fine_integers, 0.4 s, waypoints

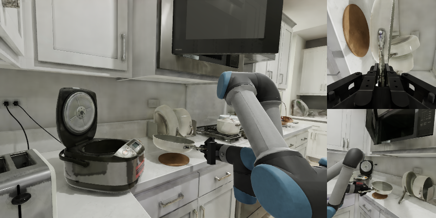R 501 -77 116, 96 -22 -19, 17 -14 98, 12. Camera -21 568 393, 80 -59 -9, -59 -81 3
50123,-7713,11624,15354,11009,10290,1174

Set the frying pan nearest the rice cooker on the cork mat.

48637,-6587,6870,13845,11573,9393,45
